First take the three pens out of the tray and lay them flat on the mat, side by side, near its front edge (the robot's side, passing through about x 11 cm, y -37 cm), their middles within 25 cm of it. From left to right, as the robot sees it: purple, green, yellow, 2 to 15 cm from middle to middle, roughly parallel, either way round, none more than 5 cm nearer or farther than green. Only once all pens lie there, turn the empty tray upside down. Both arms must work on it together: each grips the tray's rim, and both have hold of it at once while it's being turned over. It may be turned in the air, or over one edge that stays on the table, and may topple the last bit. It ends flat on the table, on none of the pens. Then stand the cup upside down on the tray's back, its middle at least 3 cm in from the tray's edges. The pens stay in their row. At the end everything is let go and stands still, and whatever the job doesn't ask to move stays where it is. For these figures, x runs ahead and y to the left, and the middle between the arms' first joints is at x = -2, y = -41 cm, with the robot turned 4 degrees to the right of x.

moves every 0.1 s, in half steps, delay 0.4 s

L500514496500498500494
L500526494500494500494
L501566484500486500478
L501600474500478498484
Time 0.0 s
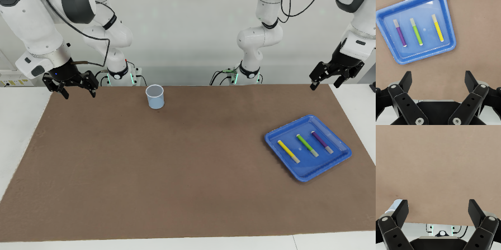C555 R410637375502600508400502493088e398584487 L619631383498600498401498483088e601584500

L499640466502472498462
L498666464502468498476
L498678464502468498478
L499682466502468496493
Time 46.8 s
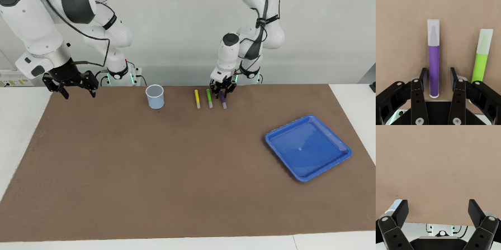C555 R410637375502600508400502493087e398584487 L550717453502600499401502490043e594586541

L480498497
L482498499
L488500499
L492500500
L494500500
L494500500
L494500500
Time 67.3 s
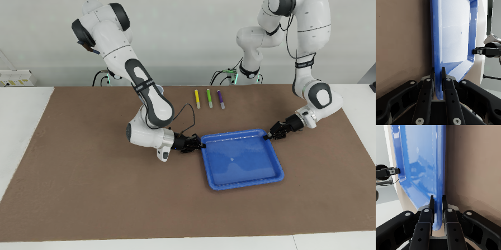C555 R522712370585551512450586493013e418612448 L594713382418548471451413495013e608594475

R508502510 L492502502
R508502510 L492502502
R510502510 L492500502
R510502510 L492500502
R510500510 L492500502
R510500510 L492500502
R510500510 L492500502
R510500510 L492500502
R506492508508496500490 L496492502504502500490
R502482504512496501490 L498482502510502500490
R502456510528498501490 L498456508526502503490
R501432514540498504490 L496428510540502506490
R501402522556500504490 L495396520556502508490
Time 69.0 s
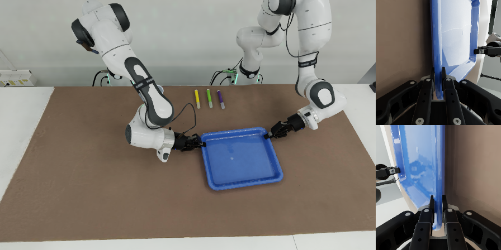C555 R522706371584551521447584508013e417612448 L593707383417552479451415481013e608593477

R497378560572502509490 L492374552575500513490
R497386560572502509490 L494382552575502513490
R499392558574504509490 L494386548575502513490
R502400554574504507490 L496394544578502511490
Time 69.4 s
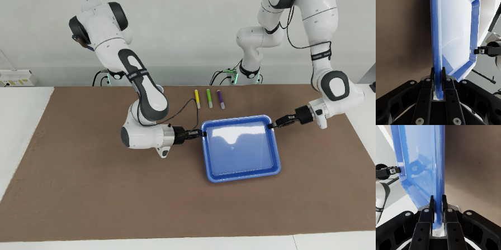C555 R521688377581544538443574537013e415611448 L593689389414551498456424453013e608591481

R504406550574506505490 L500400538578502511490
R506420544576508505490 L503416530578502511490
R508432538576510505490 L503430524578502511490
R511450528576510505490 L505450514580502511490
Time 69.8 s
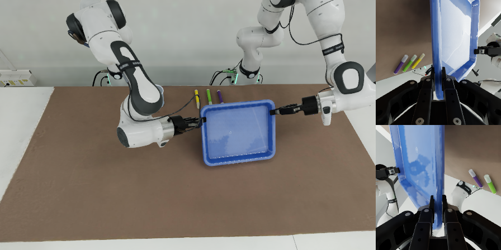C555 R519672385578533553438551560013e413609449 L591673397411543516459444428013e609591481

R511466519578510503490 L506464504580502511490
R510484506578510503490 L504484492580502511490
R510496496580512501490 L505498482580500511490
R513512483580512501490 L505512468582500512490
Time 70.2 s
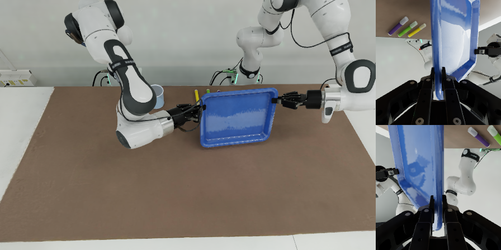C555 R518661392578517561437522574013e412610448 L590662402410531531460472413013e610594477

R513520475580512501490 L508522460582500512490
R516530461580510501490 L510534444580500511490
R518536449580510499490 L513542434580502511490
R521544431578510501490 L516550419578500509490
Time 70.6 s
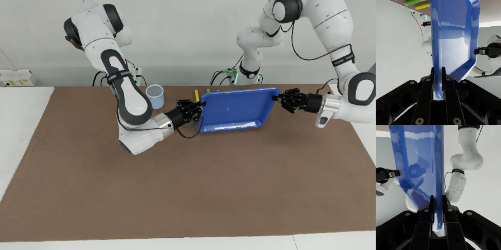C555 R518661393579499562438490578013e411614445 L590661403409513540460504408013e613601467

R522550415576510501490 L516554409578500509490
R522554413565516517517 L516556411570490495517
R522554417557520531517 L518554419563484481517
R521552427548524542523 L517550429558478466524
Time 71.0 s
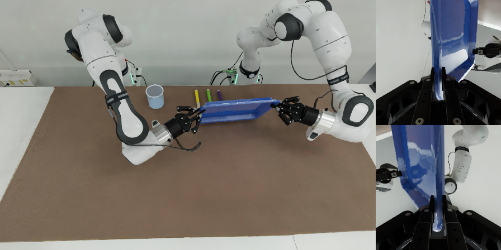C555 R518668388581481555442458570013e410623439 L590668396409493541460537416013e616613455

R517546435542526550515 L519544437556474458515
R509546440540528554511 L522544445554470454510
R498550448538528558505 L522546451556466454505
R492550456538528558509 L516544459556464454508
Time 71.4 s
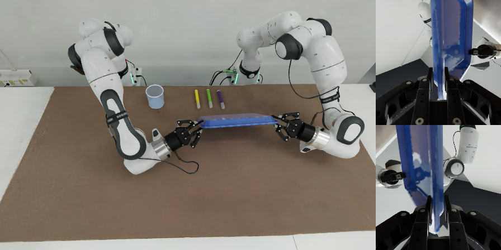C555 R521679377587477543454431556030e411630434 L590679384406486532467565431030e619624448

R490550462537528560500 L512542462558462454500
R487554465535528560512 L509542466556462456512
R487558469535526560508 L509544468556462456508
R485562475532522557508 L511546474552462460508
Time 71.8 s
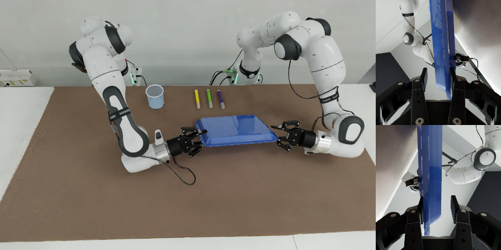C555 R524688368595496532481412543040e413628436 L591689375402503519492585448041e617623448

R481566479530520555500 L513548481550464462500
R481562481528518551500 L515548487546466464500
R481560479526518547500 L516546493544470466500
R463536478517514533500 L538526502533476475500
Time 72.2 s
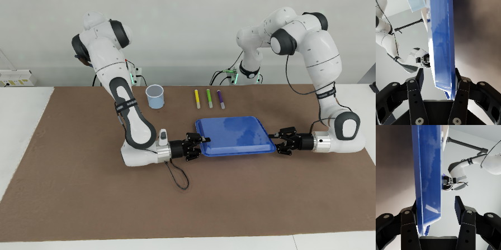C555 R527696363596518523512404525053e417624439 L589698368403523508520594472053e611618450

R445516478507510520500 L560506509521484485500
R427500477502506510500 L581490514512488493500
R413490474500504506500 L593482514510490494500
R413482480 L589476514508492496500
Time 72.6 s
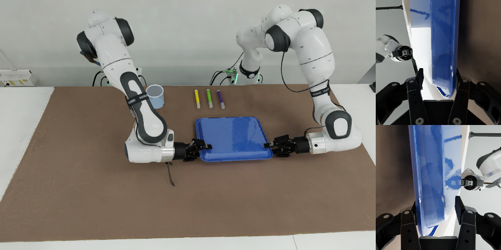C555 R527706362591537520536407509053e421623441 L587707364407538502537593493053e607616451

R416478488 L582472512508496498500
R430478495 L568474509508496498500
R444482502 L556478506508498498500
R456490508 L544484506508498498500
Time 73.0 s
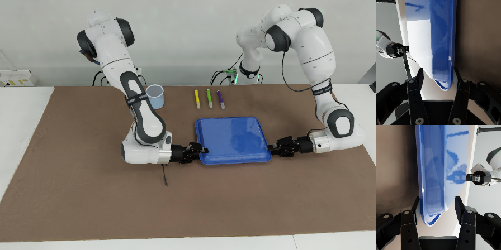C555 R521707358590539519539408508053e420622441 L595708365408540500540591496053e607616451

R463494512 L536488508508498498500
R465496513 L532492507508498498500
R465496513 L532494509508498498500
R466496511 L532494509508498498500
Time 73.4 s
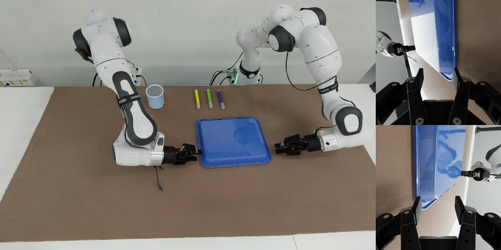C555 R516704356590539519538408508053e418622441 L600705365408540499540592496053e610616451

R466496511 L532494509508498498500
R466496511 L532494509508496498500
R466496511 L532494507508496498500
R466496511 L528494507508498498500
R470496511 L524494505506498498500
R475498511 L522494505506498498500
R486502509 L520496505506498500500
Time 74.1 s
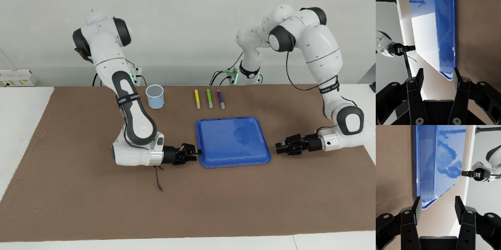C555 R515704356590539519538408508053e417621441 L601705365408540499540591497053e610616451

R496504506 L520496505506498500500
R502506502 L520496505506498500500
R504508500 L522496505
R504508498 L522496503
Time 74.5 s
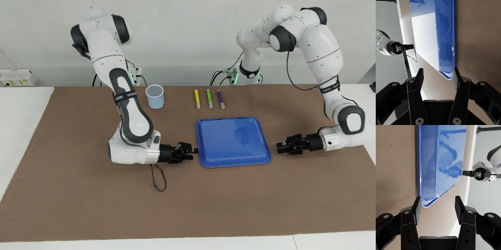C555 R511703357590540518540409507053e416618443 L601705365408540500540591498053e611616451

R504506498 L520498503
R504506498 L514500501
R504506498 L508502500
R504506498 L504504500
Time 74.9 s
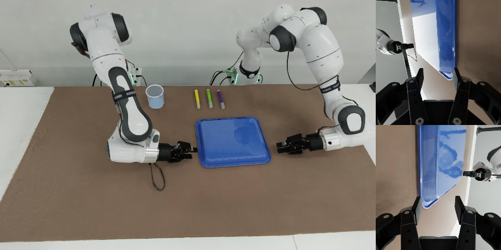C555 R511703357590540518540409506053e416618443 L602704365408540500540592499053e611616451

R504506498 L504504500
R504506498 L504504500
R504506498 L504504500
R504506498
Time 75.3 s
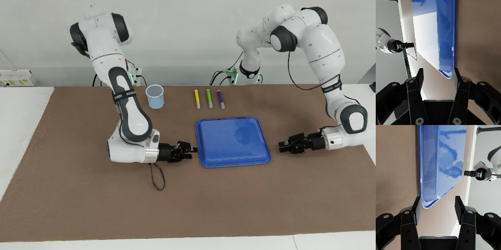C555 R511703358590541518540409506053e416618443 L603704366408540499540592500053e612616451

R504506498
R504504496
R504504496
R504504496
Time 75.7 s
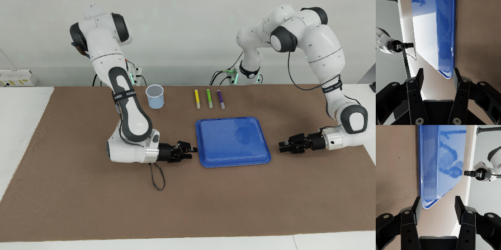C555 R511703358590541519540409506053e416618443 L604704366408540500540592500053e612616451

R504504496
R498496496 L506490500
R492488494 L512482501
R470462493498500498500 L532456499
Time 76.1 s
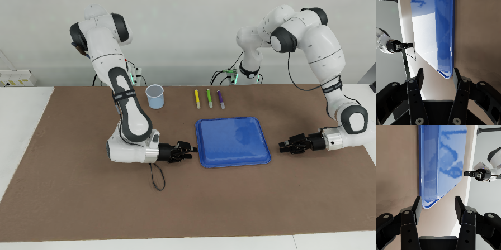C555 R511703358590541519540409507053e416617443 L604704366408540500540592500053e612616451

R450438494496498498500 L550434500
R417420520480488489508 L576406503
R390412549467480483508 L594384508
R376428587451472474517 L608368513
R373444615445468470509 L613358515
R378458631439464467516 L605368515
